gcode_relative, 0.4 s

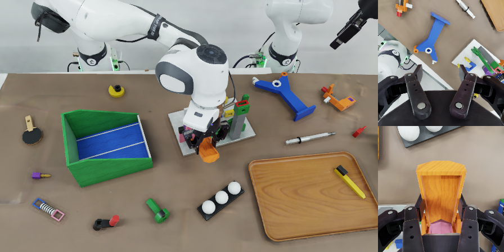R 557 35 109, 12 2 -99, 28 -96 1, 50. L 333 421 341, -12 -28 -95, 80 -59 7, 64. Camera 1030 -45 896, -58 3 -82, 2 100 2

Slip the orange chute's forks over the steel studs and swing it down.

T1 G91 G1 X0.0 Y0.4 Z-4.5 A-0.8 B3.0 C0.0 S9.9
T2 G91 G1 X0.0 Y0.0 Z0.0 A0.0 B0.0 C0.0 S64.7
